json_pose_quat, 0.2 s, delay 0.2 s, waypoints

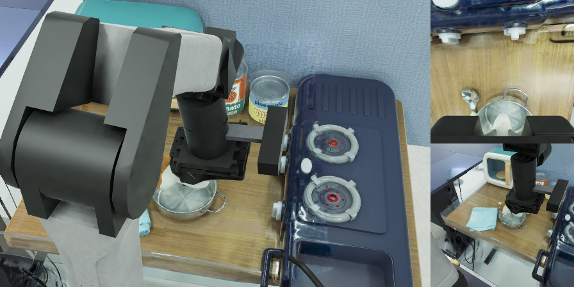R 310 -7 56, 13 -9 -99, -99 4 -13, 13. Camera -179 -133 658, 68 12 -73, 17 -99 0
{"arm": {"position": [0.310, -0.007, 0.056], "rotation": [0.017, -0.690, 0.719, -0.076], "gripper": 0.013}}

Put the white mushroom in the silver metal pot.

{"arm": {"position": [0.309, -0.009, 0.033], "rotation": [0.001, -0.685, 0.725, -0.068], "gripper": 0.007}}
